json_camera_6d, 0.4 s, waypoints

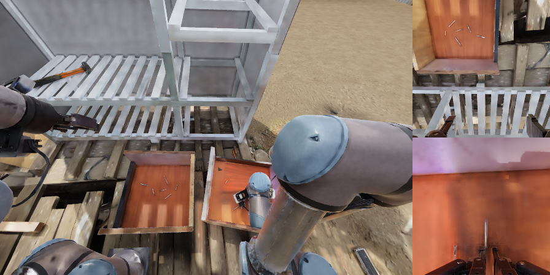R 247 336 817, 13 54 83, -20 84 -51, 10. L -375 -28 441, -2 14 99, -100 1 -3, 87. Camera 897, 1 -59 -81
{"right": {"position": [0.247, 0.336, 0.817], "rotation": [0.971, 0.106, -0.214, -0.203, 0.837, -0.509], "gripper": 0.010}, "left": {"position": [-0.375, -0.028, 0.441], "rotation": [0.010, 0.990, -0.140, -1.000, 0.007, -0.025], "gripper": 0.087}}

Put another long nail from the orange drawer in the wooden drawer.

{"right": {"position": [0.275, 0.341, 0.822], "rotation": [0.970, 0.101, -0.220, -0.203, 0.836, -0.510], "gripper": 0.005}, "left": {"position": [-0.375, -0.028, 0.441], "rotation": [0.010, 0.990, -0.140, -1.000, 0.007, -0.025], "gripper": 0.087}}
